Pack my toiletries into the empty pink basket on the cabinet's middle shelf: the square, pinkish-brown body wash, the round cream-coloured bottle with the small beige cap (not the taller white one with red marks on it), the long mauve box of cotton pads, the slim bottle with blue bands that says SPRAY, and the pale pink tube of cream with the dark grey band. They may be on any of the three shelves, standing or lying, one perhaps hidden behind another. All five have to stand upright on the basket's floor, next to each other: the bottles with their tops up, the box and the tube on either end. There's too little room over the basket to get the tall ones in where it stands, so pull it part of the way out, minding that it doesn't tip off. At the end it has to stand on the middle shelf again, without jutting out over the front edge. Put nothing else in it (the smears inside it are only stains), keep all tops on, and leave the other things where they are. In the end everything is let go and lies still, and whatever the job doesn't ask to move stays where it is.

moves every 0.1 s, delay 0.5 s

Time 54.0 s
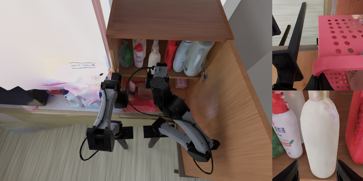C563 R524646357494521598600506505046 L486711333531595501504498600003

R500487503500503494500 L499500498
R499489503500503494500 L500500498
R499492503499502494500 L500500498
R499495503499502494500 L500500498
R499495502499502494500 L499500498
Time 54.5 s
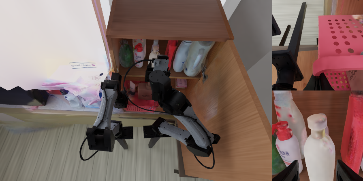C563 R524635358499516599600505500046 L486711333531595501504498600003

R498495502499502494500 L499500498
R497495502499501494500 L500500498
R498497503499501495500 L500500498
R498500502499501495500 L500500498
R498502502498500495500 L499500498
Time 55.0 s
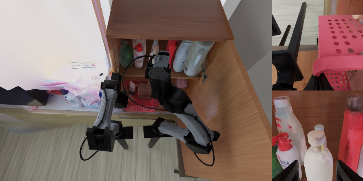C563 R524630359502514599600504497046 L486711333531595501504498600003

R498503502498500495500 L499500498
R497503502498500495500 L500500498
R497504502498500495500 L500500498
R497504502498500495500 L500500498
R497504502498500496500 L499500498
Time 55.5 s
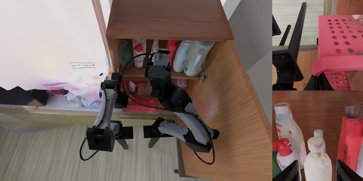C563 R524627359504512599600504496046 L486711333531595501504498600003

R498503501499500497500
hold
L500500498
L500500498
hold
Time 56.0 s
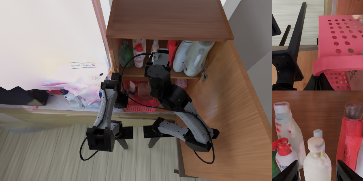C563 R524628359504514599600501496046 L486711333531595501504498600003

hold
R501501509 L499500498
R501502518
R499503524 L500500498
R492503527500495501500 L500500498
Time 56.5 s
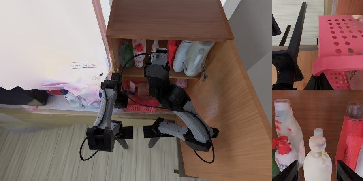C563 R524628360505514599600499495046 L486711333531595501504498600003

R485504526500493501500
R485503525501492502500
R486502521501493502500
R489501519502494503500
R489499514502494503500
R490499510502495503500
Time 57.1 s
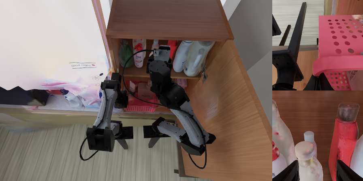C563 R528629365511515598599497490046 L486711333531595501504498600003

R491498507502495503493
R493498506502496502493
R493498506502496502486
R494498506503497502486
R495499506502498502486
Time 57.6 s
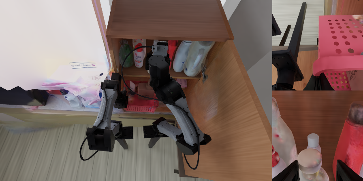C563 R526630370508516598600497493046 L486711333531595500504498600003

R497499504501499502486
R498500502501499501486
R498500502501499501486
R498500501501500501493
R499500500500500501493
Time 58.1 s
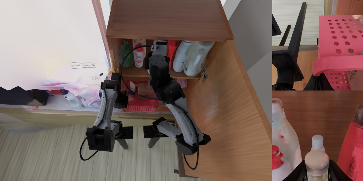C563 R525630371505515599600498495027 L486711333531595500504498600003

R498490499502500502493
R498480499505500504490
R498475496505500504490
R500472492506500505490
R495466483508493506490
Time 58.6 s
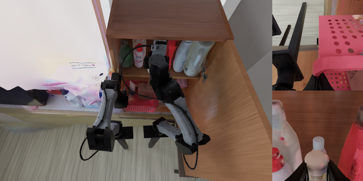C563 R524629372505514599600498496025 L486711333531595500504498600003

R490462477510485506490
R487459471511479506490
R484457465512475505490
R484457458511473505490
R485458455511473505490
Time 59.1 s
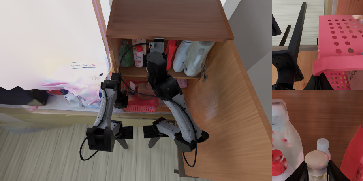C563 R522629373503516599600497498025 L486711333531595500504498600003

R485462453510472506490
R482467451509472507490
R481475450507471507490
R479481450506471507490
R482493458507473504490
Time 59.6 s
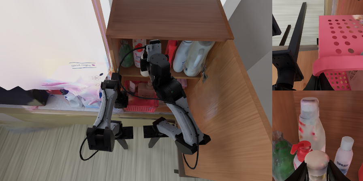C563 R513628367474518595597499526025 L486711333531595500504498600003

R482506466507475501490
R483512475507478499490
R483512482509479498490
R485507485512480499490
R488504489514482500490
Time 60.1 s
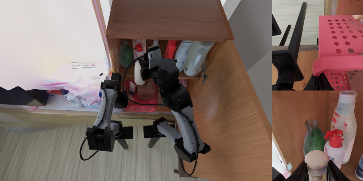C563 R506630354445520581583506555025 L486711333531595500504498600003

R489491488517485501490
R489483487518486502490
R490479487517487503490
R492480489516489503490
R493481491514490502490
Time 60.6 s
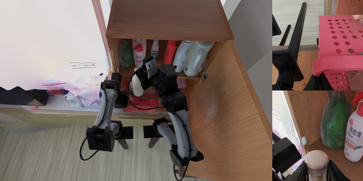C563 R502649352431531566571509570025 L486711333531595500504498600003

R493481491513491502490
R494481491513492502490
R495483492512493502490
R496484493512493502490
R496483493512493502490
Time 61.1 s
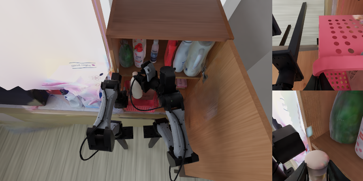C563 R500655351424529558563508578025 L486711333531595500504498600003

R496480493512494502490
R496478492512495502490
R497476493512496502490
R497477493511496502490
R497477493511497502490
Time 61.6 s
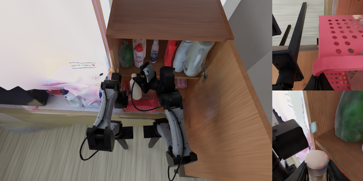C563 R499658351421529554559508581025 L486711333531595500504498600003

R497477494511497502490
R498478494510497502490
R498481494509498502490
R499485495506498501490
R500489497504500501490
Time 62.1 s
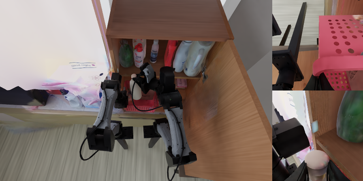C563 R499658350420529553557507582025 L486711332531595500504498600003

R500493499
R501497500
hold
hold
hold
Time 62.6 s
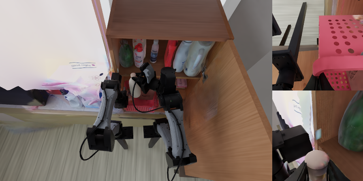C563 R498653349418522553554501584025 L486711332531595500504498600003

hold
R501502501
R507508500502508500490
R514514499505515501490
R516529500503519505490
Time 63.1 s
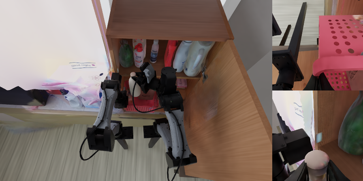C563 R498652349418521553554500584025 L486711332531595500504498600004

R514544503498521509490
R510538511495517508490
R507537519494515507490
R505535523497514507490
R505530521500512506490
R500533517499509504490
R499531517500508502490
